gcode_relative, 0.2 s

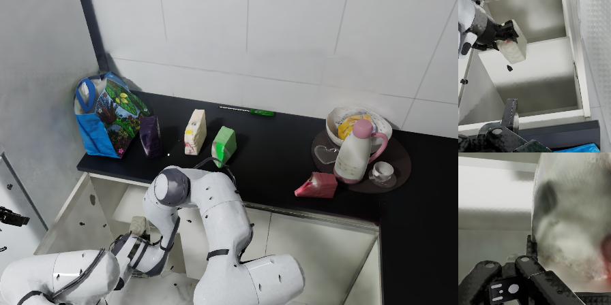R 452 238 -286, 86 7 -51, -7 100 1, 57. L 206 451 166, 44 -17 -88, 34 94 -1, 88. Camera -384 -193 1058, 70 5 -71, 6 -100 0

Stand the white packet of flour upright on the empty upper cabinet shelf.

T1 G91 G1 X24.5 Y8.9 Z3.4 A0.2 B-2.7 C0.0 S16.9
